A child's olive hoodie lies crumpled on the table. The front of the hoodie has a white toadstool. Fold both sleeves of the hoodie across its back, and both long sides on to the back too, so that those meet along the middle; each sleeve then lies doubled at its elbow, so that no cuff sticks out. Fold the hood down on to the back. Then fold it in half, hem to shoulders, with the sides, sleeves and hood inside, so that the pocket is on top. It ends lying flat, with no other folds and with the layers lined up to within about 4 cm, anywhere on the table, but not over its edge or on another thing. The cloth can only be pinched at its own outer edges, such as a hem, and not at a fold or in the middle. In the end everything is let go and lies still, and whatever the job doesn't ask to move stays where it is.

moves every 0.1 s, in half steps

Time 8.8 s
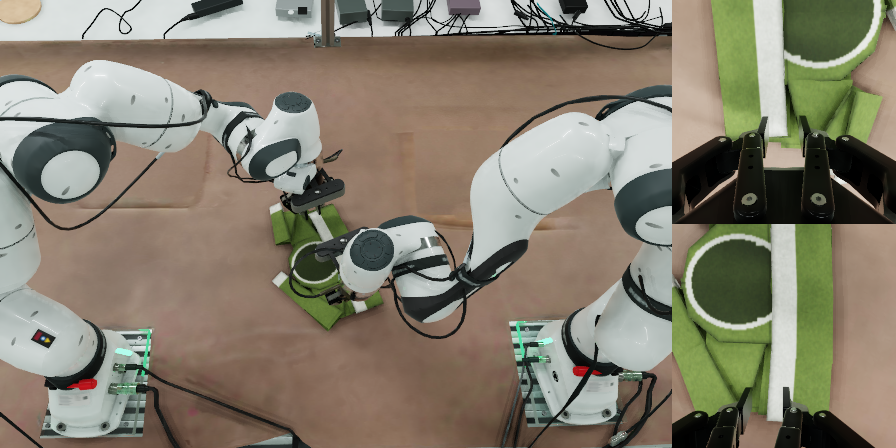C563 R511771342494599514591500540032e599624334 L487771393506599485409500459031e403634351

R510516499 L508516503
R508518498 L503518502
R507516497 L502518501
R507518497 L500518500
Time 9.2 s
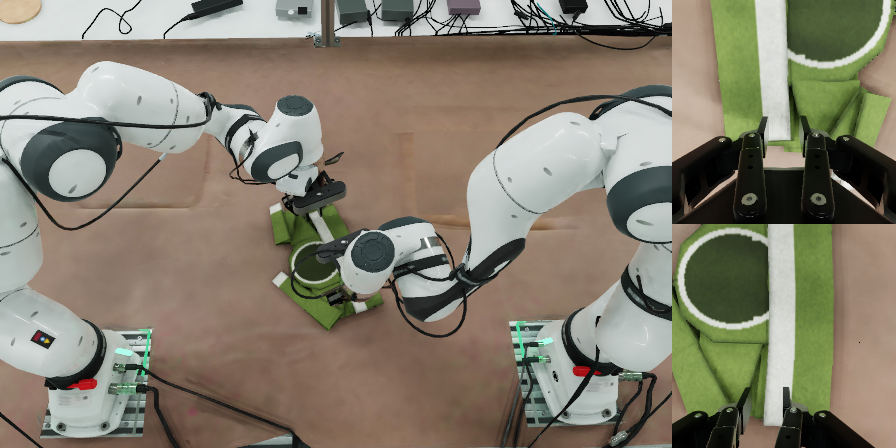C563 R512773342494599514591500540032e597625335 L488773394506599485409500459031e404636352

R504518498 L500518500
R504516498 L500516500
R503518499 L502516501
R501518498 L501518503
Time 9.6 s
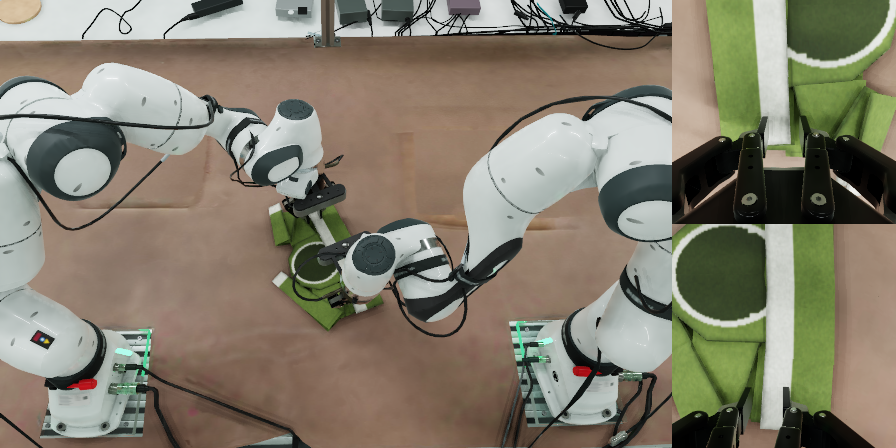C563 R512776341494599514591500540032e596626336 L488776393506599485409500459031e404637353

R500514500 L501514503
R498514499 L499516502
R497516501 L500516500
R497512501 L500516500
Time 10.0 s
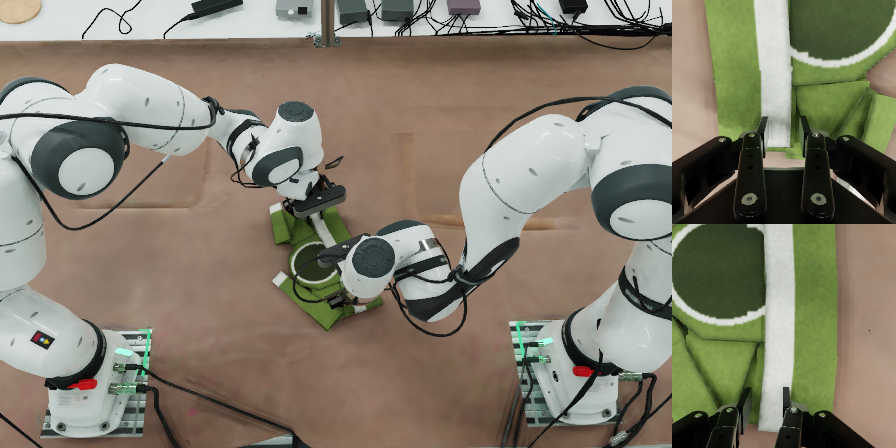C563 R512778341494599514591500540032e595627337 L488777394507599485409500459031e405638354

R500510500 L498514499
R500510500 L498514499
R502510501 L497514498
R502510501 L497514498
